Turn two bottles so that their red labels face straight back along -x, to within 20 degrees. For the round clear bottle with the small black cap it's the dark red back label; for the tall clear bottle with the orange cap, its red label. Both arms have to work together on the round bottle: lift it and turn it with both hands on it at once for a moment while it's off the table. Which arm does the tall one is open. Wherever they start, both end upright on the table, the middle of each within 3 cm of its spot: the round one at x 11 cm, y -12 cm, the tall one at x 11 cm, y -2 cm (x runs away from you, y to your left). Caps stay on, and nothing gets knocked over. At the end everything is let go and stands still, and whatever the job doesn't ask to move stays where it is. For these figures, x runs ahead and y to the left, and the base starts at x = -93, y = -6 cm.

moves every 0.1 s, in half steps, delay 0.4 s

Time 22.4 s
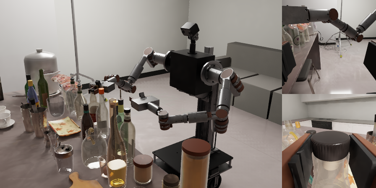C519 R425641668457502410410502543032e479679797 L491649669448499585585501552072e607651602 E500532

R598504517500466500490e485518529
R601502524500464500490e485516529
R603502527500464500490e485514529
R598500531499466502490e486514527
R586500533498468503490e488512524
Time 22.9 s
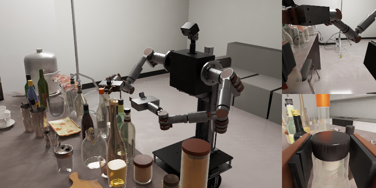C519 R448641669484503401401502516032e475683803 L491649669448499585585501552072e607651602 E500532

R576498534497472501490e490510522
R562498531497478501490e492508519
R544500524499484502490e495506514
R524502514500492500490e497504508
R509500504e498502503
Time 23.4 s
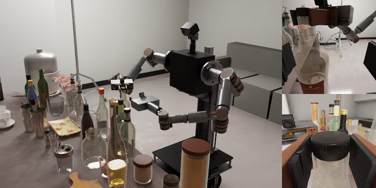C519 R474641678517502401401501483032e472687810 L491649669448499585585501552072e607651602 E500532

hold
hold
hold
hold
L493500510
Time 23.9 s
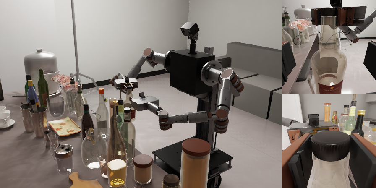C519 R481641682527501404404500473032e470688813 L491649669448499585585501552072e606651602 E500532

L488502521
L486502524
L486502524e483524517
L489502519e487528515
L489502516
L485502521
L486502524
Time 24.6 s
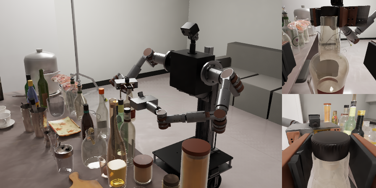C519 R482641682527501404404500473032e470688813 L489649673448500585585501552072e604652603 E500532

L486502524
L490502518e487518515
L489502516e487520515
L486498520
L488498521
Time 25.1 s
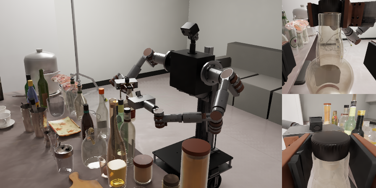C519 R482641682527501404404500473032e470688813 L485650678448499585585500552072e600656606 E500532

L489500519
L490500518
L490500518
L490500515e488514514
L492500512e491514513
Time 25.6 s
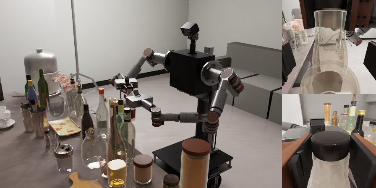C519 R482641682527501404404500473032e470688813 L482650683448499585585500552072e597659610 E500532

L495500507
L498500503498500499490
L500500500498500499490
L500500500500500500481
L500500500500500500481
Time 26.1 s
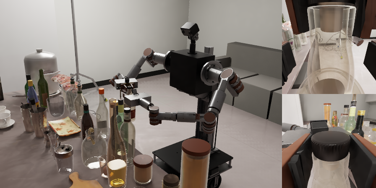C519 R482641682527501404404500473032e470688813 L480650687448500585585501552072e594660612 E500532

L500500500500500500481
L500500500500500500481
L500500500500500500490
L500500500500500500490
R500496500500488500490 L500494500500488500490
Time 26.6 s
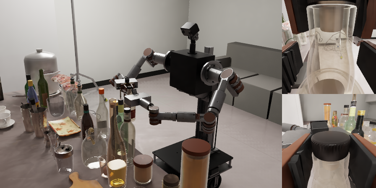C519 R482641682527501404404500473032e470688813 L480650687448500585585501552056e594660612 E500532

R502490501500476500490 L498490499500476500490
R500486500500474500490 L503490499500474500490
R498486499500474500490 L503488502500476500490
R500484500501472498490 L501490498500474500490e527510489
R500484500500474500490 L503490502500474500490e522504489
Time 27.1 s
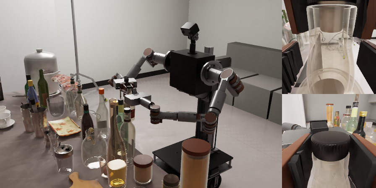C519 R481640683532501405405499468032e469686812 L479650687442501582582501558056e595661611 E500532

R500484500498474499490 L501490498499474502490
R498484499498474499490 L501490498500474500490
R501486498500474500490 L503490502500474500490
R500482500500474500490 L501488498500474500490
R500488500500486500540 L504496505498488499490
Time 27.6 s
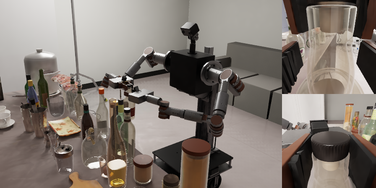C519 R482638683556502417417500444032e465676805 L478647687423500564564501577056e603662607 E500532

R498494496501498498540 L504500508
R500500500500500500524
hold
hold
hold
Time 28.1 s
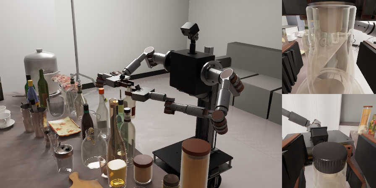C519 R482634684571501430430499429060e464663797 L478646687412501548548501588056e603654604 E500532

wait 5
R481496524499500497500e492508512
R441488586497498493500e476534542
R400488652496500492500e461558578
R387502690498502499500e456568601
R410518678504504505500e464556597
R444518619504506505500e479538568
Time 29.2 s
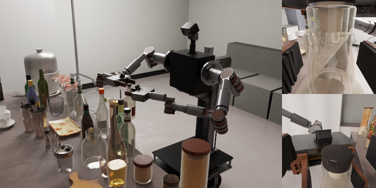C519 R479632691573498431431500427072e462666802 L478646686412502547547500588056e603653604 E500532

R476510544e491514530
R495504507
hold
hold
hold
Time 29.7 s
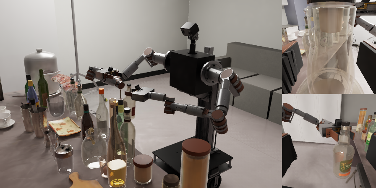C519 R458633728570499429429500430072e455678820 L478646687412502548548500588056e603653604 E500532

L489500495502498501490e495508504
L459500482502488504490e479514517
L424502465502476504490e457520531
L397502456504468505490e437524547
L381504448507460505490e422524561
L374504443505454506490e411524577
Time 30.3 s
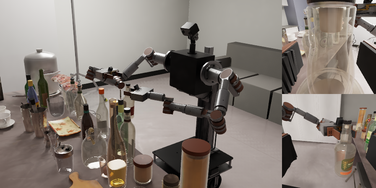C519 R458633729570500429429499430072e455678822 L475646686411500546546500589056e600654605 E500532

L382510446503452502490e410520589
L392514453503448499490e408514602
L414516463503450499490e415506607
L435518475501454496490e424498608
L453518487500456493490e433492609
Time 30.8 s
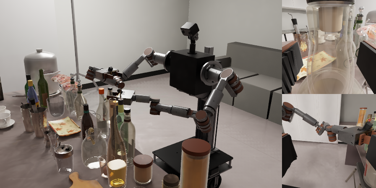C519 R458633729570500429429499430072e455678821 L445648671401495510510499599056e582660621 E500532

L472514498499460494490e447488599
L487512505499468494490e460488584
L496508509499478494490e473490564
L499504509498488496490e486494534
L499500504e494496515
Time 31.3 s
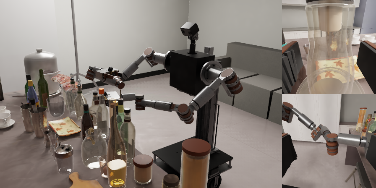C519 R458633729570500429429499430072e455678821 L426652661407498464464499593056e562661647 E500532

hold
hold
hold
hold
L500504500
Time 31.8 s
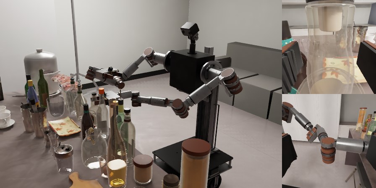C519 R458633729570500429429499430072e455678821 L425654663413501451451501587056e556659660 E500532

L501506498
L501508498
L499508497e509534518
L499508497e511540522
L503514492
L501506498
L500506500
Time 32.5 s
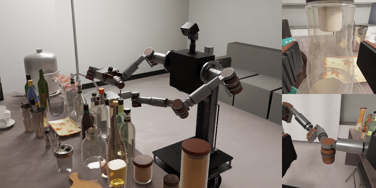C519 R458633729570500429429499430072e455678821 L425654662413500451451502587056e557660660 E500532

L501506498e506518509
L501506498e507520512
L499510497
L499508497
L501506498
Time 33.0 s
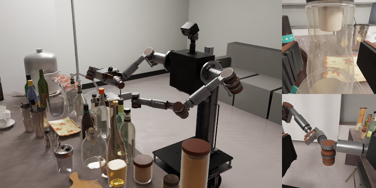C519 R458633729570500429429499430072e455678821 L426656662413500451451502587056e558665663 E500532

L501506498
L500506500
L500504500502500501516
L500502500502502501516
L500502500500500500506
